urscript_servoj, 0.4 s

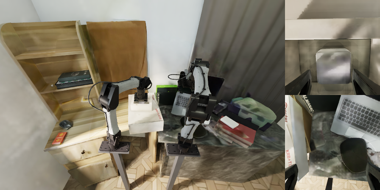R joints -13 79 99 -84 -10 -14, 283 -268 312, 46 8 -89, 6 -100 -6, 98. L joints -34 95 83 -64 -12 -32, 311 62 169, 31 3 -95, 0 -100 -3, 59. Camera -405 -8 742, 82 7 -57, 6 -100 -3
servoj([-0.2326, 1.3816, 1.7230, -1.4649, -0.1818, -0.2377]) # right
rq_move(0) # right
servoj([-0.5942, 1.6579, 1.4535, -1.1232, -0.2014, -0.5622]) # left
rq_move(103) # left

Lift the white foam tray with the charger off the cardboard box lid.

servoj([-0.2501, 1.7495, 1.6326, -1.5018, -0.6488, -0.5026]) # right
rq_move(21) # right
servoj([-0.4480, 1.5078, 1.4788, -1.2256, -0.1334, -0.3874]) # left
rq_move(124) # left
